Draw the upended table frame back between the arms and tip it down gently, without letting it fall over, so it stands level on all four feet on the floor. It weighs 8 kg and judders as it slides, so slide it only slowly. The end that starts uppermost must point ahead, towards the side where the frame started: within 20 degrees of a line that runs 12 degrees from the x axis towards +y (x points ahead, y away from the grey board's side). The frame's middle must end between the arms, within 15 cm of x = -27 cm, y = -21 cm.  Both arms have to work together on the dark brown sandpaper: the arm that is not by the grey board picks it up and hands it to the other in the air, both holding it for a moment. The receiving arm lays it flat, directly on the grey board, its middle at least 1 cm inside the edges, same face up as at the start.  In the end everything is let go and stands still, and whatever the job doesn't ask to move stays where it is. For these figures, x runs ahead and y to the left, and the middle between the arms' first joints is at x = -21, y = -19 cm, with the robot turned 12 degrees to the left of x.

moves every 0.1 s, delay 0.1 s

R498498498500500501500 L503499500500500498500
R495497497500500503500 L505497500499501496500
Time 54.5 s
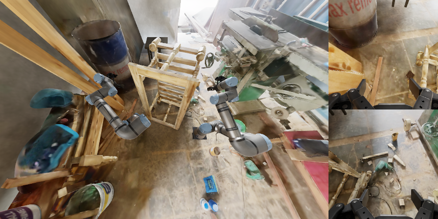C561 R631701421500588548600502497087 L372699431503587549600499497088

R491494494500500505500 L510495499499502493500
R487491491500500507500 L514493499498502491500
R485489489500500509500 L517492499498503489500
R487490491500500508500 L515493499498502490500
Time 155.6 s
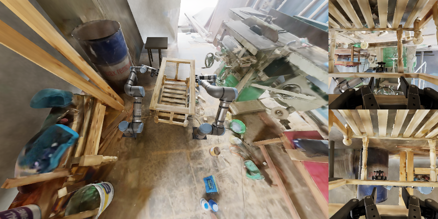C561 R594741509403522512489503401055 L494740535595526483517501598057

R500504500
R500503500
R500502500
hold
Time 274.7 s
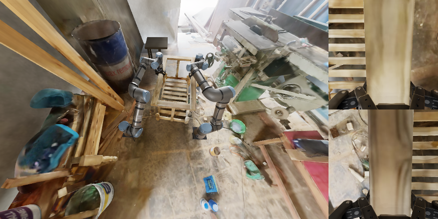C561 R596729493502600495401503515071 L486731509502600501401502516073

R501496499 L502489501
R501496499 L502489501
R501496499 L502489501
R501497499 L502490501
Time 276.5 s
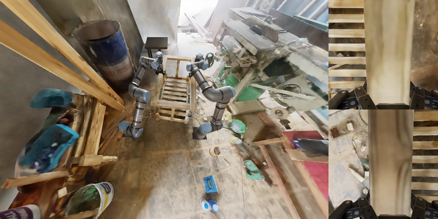C561 R597729493503600495401503515070 L487731509502600501401502516073

R500496500 L501490501
R500496500 L501490501
R500496499 L501490500
R499496497 L500490499
R499496496 L500490497
R498496494 L499489495
R497495492 L499489493
R497495490 L498488491
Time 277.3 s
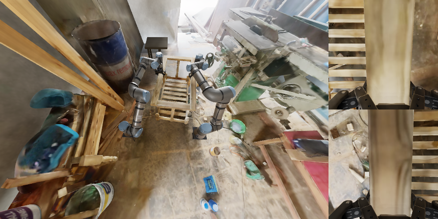C561 R596729492503600494401503515070 L486731508502600501401502516073

R496495487 L497488488
R495494484 L496488485
R494494482 L495488483
R494494480501500501490 L495487480
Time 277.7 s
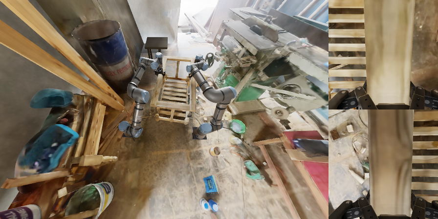C561 R595729489503600495401503515070 L485731505502600501401502516073

R494493479 L495487479
R495494483 L496487483
R495493483 L496486483
R495493483 L496486483
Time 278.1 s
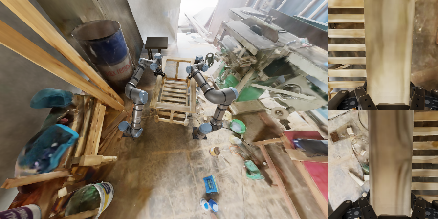C561 R594728484502600494401503515071 L484730500502600501401502515073

R496493486 L497486486
R495493484 L497486484
R495493483 L496486483
R496493486 L497486485
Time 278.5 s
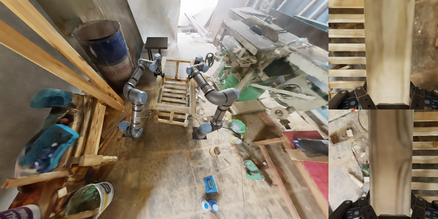C561 R592727480502600494401503515070 L482729496502600501401502515073

R495493484 L497486483
R495493483 L496486482
R496493485 L497487485
R496493484 L497486483
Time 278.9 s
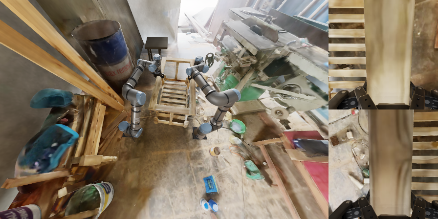C561 R591726476502600494401503514070 L481728492502600501401502515073

R495493483 L497486482
R496493486 L497487485
R496493484 L497486483502499499490
R495493483 L497486482
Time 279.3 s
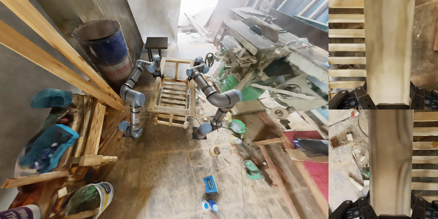C561 R590725472502600494401503514070 L480727488502600501401502515073

R496494485 L497487484
R496494484501500501490 L497487483
R495493483 L496487482
R496494485 L497487485
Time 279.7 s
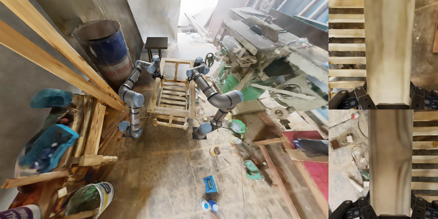C561 R589725468502600494401503514070 L479726484502600501401502515073

R495493484 L497487483
R495493483 L497487482
R496494485 L497487484
R495493483 L497487483
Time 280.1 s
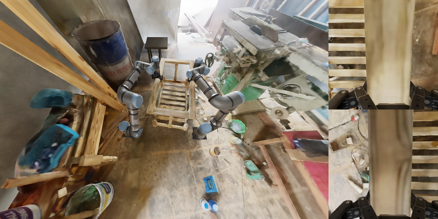C561 R588724464502600495401502514070 L477725480502600501401502514073

R495493482501499500490 L497487482
R496494484 L497488484
R495494483 L497487482
R495494482 L497487481
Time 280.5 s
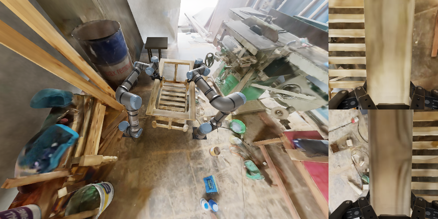C561 R586723460502600495401502514070 L476724475502600501401502514073

R496494484 L497488484
R496494483 L497488483
R496494482 L497488482502499499490
R496495484 L498488484
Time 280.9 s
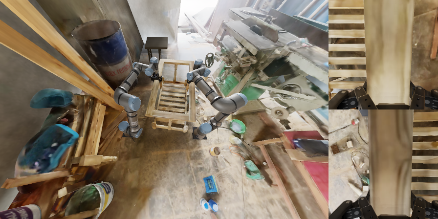C561 R585722456502600495401503513070 L475723471502600501401502514073

R496495483 L498488482
R496495482 L497488482
R496495484 L498489484
R496495483 L498489483
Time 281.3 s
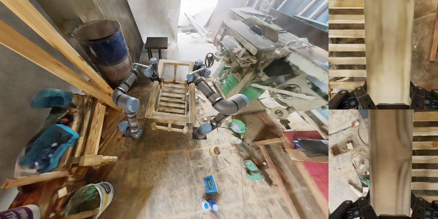C561 R584721452502600495401503513070 L474722466502600501401502514073

R496495484 L498489484
R496495484 L498489484
R497496488 L499490487
R497496488 L499490488
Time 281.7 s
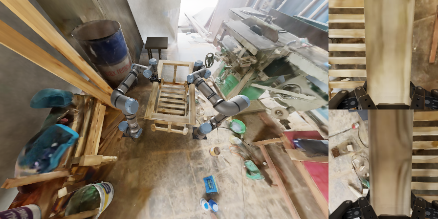C561 R583720449502600495401503513070 L473721462502600501401502513073

R498496489500499501490 L500490489
R498496489 L500490489
R498496489 L500490489
R498497491 L500491491
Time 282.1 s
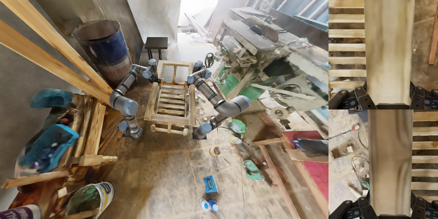C561 R582719446502600495401502513070 L472721459502600501401502513073

R498497492 L500491492
R498497493 L500491493
R498497493 L500491493
R498497493 L500491493
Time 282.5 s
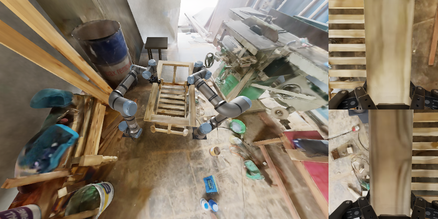C561 R582719444502600494401502512070 L471720457502600501401502513073

R498497493 L500491494
R499498494 L501491495
R499498495 L501491495
R499498495 L501492496
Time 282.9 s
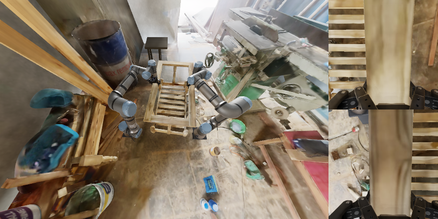C561 R581719442501600494401502512070 L471720455502600501401502513073

R499498496 L501492496
R499498496 L501492496502499499490
R499498496 L501492496
R500498496 L502492497
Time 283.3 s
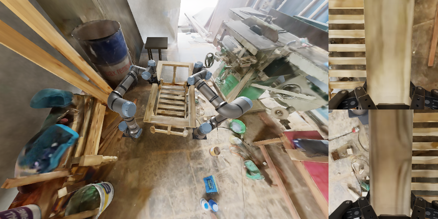C561 R581719441501600494401502512070 L471720454502600501401502513073

R500498496 L502492497
R500498496 L502492497
R499498497 L501492497
R499498497 L501492497
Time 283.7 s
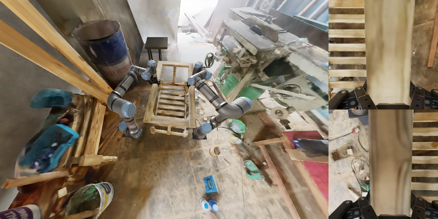C561 R581718440501600494401502512070 L471720453502600501401502512073

R499498497 L501492497
R499498497 L501492498
R499498497 L501492498
R499498497 L501492498
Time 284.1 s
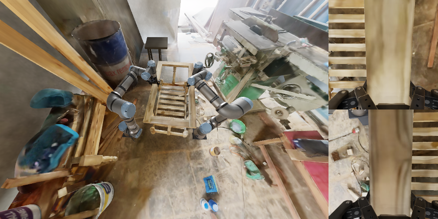C561 R581718440502600494401502512070 L470719452502600501401502512073

R500498498 L502492499
R500498498 L502492500
L502492500
L502493500
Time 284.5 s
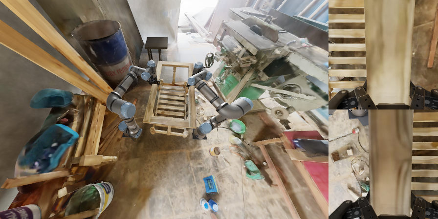C561 R580718439502600494401502512070 L470719452502600501401502512073

L502493501
L502493501
L502493501
L502493501
L502493501
L502493501
L502493501
L502493501
L502493501
L502493500
R500499499 L502493499
R499498497 L501493497
R499498495 L501492495
R498498491 L500492492
R497498489 L499492489
R497498485 L499492485
R496498483 L498492483
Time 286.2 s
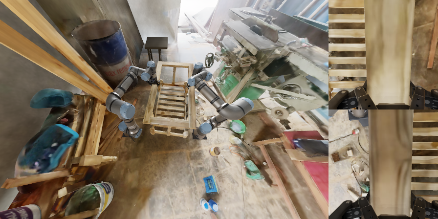C561 R580718437502600494401502512070 L470719450502600501401502512073

R496497481 L498492480
R495497480501500500490 L497491478
R496497482 L498492481
R496498482 L498492480
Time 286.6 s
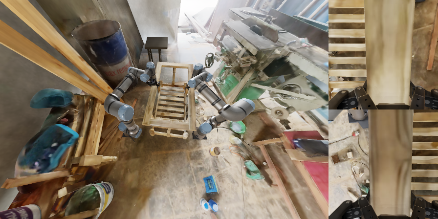C561 R579717433502600494401502512070 L469719446502600501401502512073

R496498481 L498492480502499499490
R497499482 L499493481
R496499481501499500490 L498493480
R496499481 L498493479
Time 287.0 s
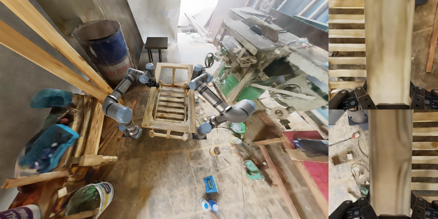C561 R578717428502600495401502511070 L467718440502600501401502512073

R496499482 L498493481
R496499481 L498493480
R496499480 L498494479
R496499481 L499494481
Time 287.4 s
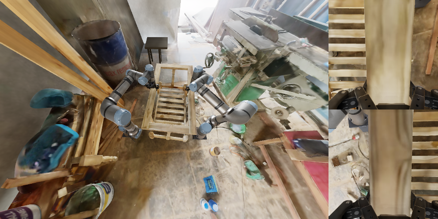C561 R577717424502600495401502511070 L466718435502600501401502511073

R496499480 L499494480
R496499480 L499494479502499499490
R496499481 L499494480
R496499481500499501490 L498494480
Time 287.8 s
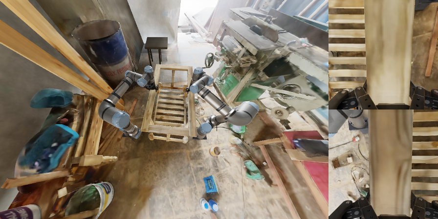C561 R576717419502600495401503510070 L465718430502600501401502511073

R496499480 L498494479
R496499481 L498494481
R495499480 L498494480
R495499480 L498494479
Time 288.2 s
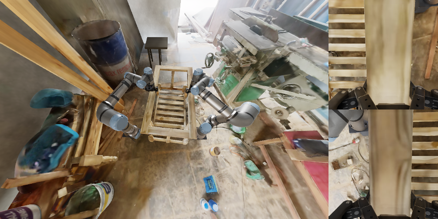C561 R575717414502600495401502510070 L465718425502600502401502510073

R496499481 L498494480
R495499481 L498494479
R495499480 L498495479
R496499481 L498495480501499499490
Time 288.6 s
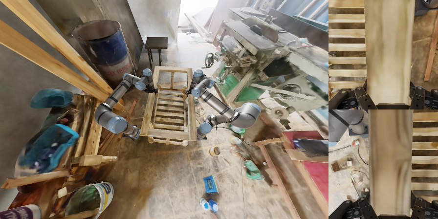C561 R574717410502600495400502509070 L463718420502600502401502510073

R496500481 L498495479
R496500480500499500490 L498495478
R496500482 L499495480
R496500481 L499495479
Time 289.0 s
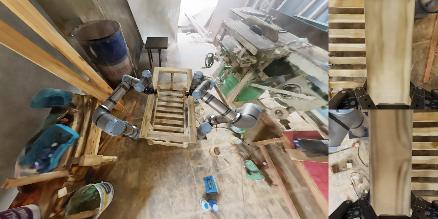C561 R573717405502600495400502509070 L462718415502600502400502509073

R496500480 L499495479
R496500481 L499495480
R496500480 L499495479
R495500480 L499495479
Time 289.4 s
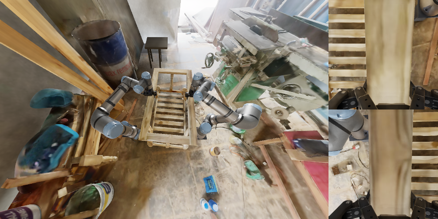C561 R572717401502600495400503509070 L462718410502600501400502509073

R496500481 L499495480
R496500480 L499496479501499499490
R496500480500499501490 L499496478
R496500481 L499496480
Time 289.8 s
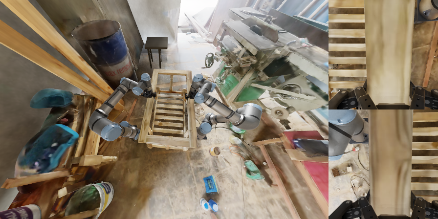C561 R571717396502600495400503508070 L461718405502600501400502509073

R495500481 L499496479
R495500480 L499496479
R495500481 L499496480
R495500480 L499496479
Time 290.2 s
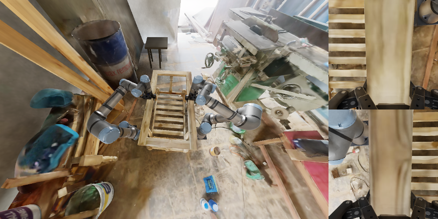C561 R571717391502600495400503508070 L460718399502600501400502508073

R495500480 L499496479
R495500481 L499495480
R495500481 L499495480502499498490
R495500481 L499496480
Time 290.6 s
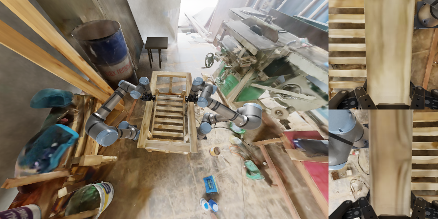C561 R570717386502600495400503507070 L459718394502600501400502508073

R496500482500499501490 L499496480
R497500485 L500496485
R497500486 L500496486
R497500487 L500495487
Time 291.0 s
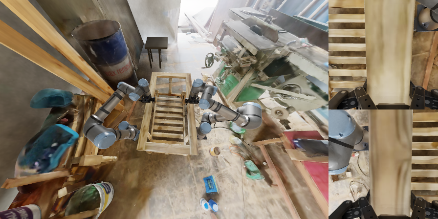C561 R569717382502600495400502507070 L458718390502600502400502507073

R497500487 L500495487
R497500487 L500495487
R498500490 L501495490
R498500491 L501496491
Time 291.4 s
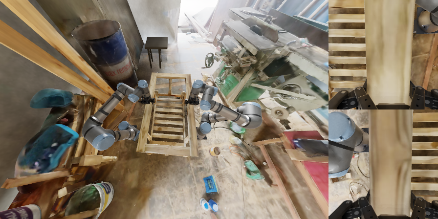C561 R568717379502600495400502506070 L457718386502600502400502507073

R498500492 L501496492
R498500492 L501496492
R498500492 L501496492
R498500492 L501496492
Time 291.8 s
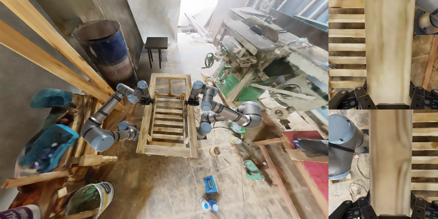C561 R568717377502600495400502506070 L457718384503600502400502507073

R498500494 L501495494
R498500494 L501495494
R498500495 L501495495
R498500495 L502496495
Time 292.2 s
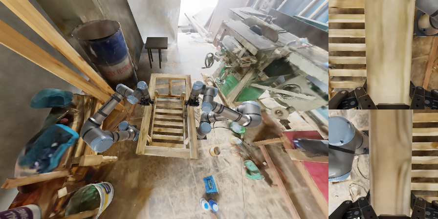C561 R568717376502600494400502506070 L457718383503600502400502507073

R498500495 L502496495
R498500496 L502496496
R498500496 L502496496
R498500496 L502496496
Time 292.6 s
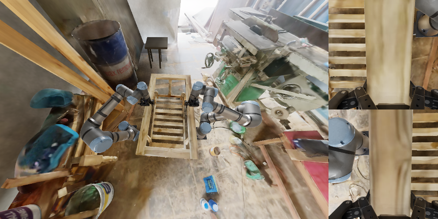C561 R568717374502600494400502506070 L457718381502600502400502507073

R498500496 L502496496
R498500496 L502496496
R498500496 L502496496
R498500496 L502496496
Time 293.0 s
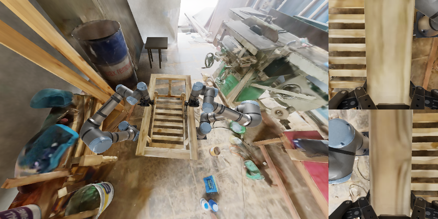C561 R567717374502600494400502506070 L457718380502600502400502507073

R498500497 L502496496
R498500497 L502496497501499499490
R498500497 L502496497
R498500498 L502496498
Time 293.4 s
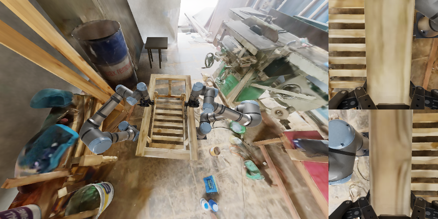C561 R567717373502600494400502506070 L456718380502600502400502507073

R498500499 L502496499
L502496500
L502496500
L502496500
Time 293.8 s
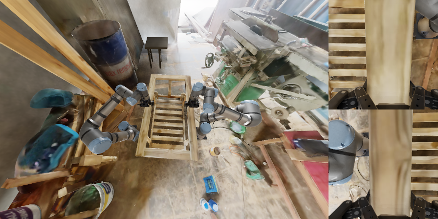C561 R567717372502600494400502506070 L456718379502600502400502506073

L502496500
L502496501
L502496501
L502496501
L502496501
L502496501
L502496501
L502496501
R499500499 L502496500
R498500498 L502496499
R498500497 L502496497
R498501495 L501496496
R497501492 L501496493
R497501490500499501490 L500497490
R496501487 L500497487
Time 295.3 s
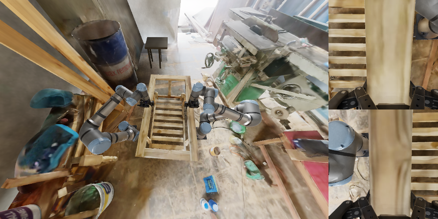C561 R567717371502600495400502506070 L456718378502600502400502506073

R496501485 L499497484
R495501482 L499497482
R495501480 L498497479
R496501483 L499497483
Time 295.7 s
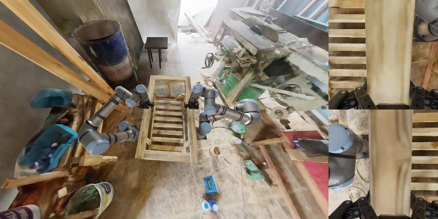C561 R566717368502600495400502506070 L455719374502600502400502506073

R495501483 L499497482
R495502482 L499497481
R496501485 L499497484
R495502483 L499498482
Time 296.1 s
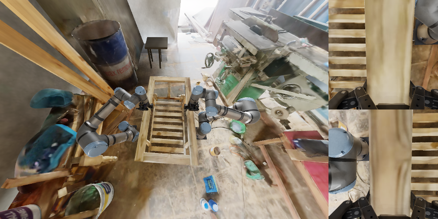C561 R565718364502600495400502505070 L454719369502600502400502505073

R495502482 L499499481501499499490
R496502485 L499499484
R495503484500499500490 L499499482
R495504483 L499500482
